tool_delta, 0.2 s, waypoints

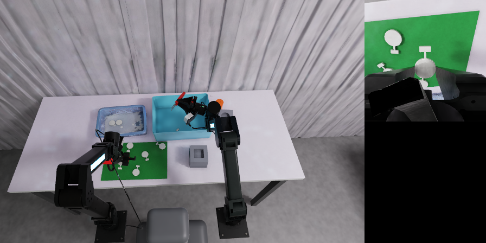R -10 891 710, -95 -14 27, -12 99 7, 26. L -292 1009 434, -1 97 24, -100 -2 5, 35. Camera 1096, 1 83 55, 100 -1 0

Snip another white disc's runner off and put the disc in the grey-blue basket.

R500500500500500500499 L474483480503482486465
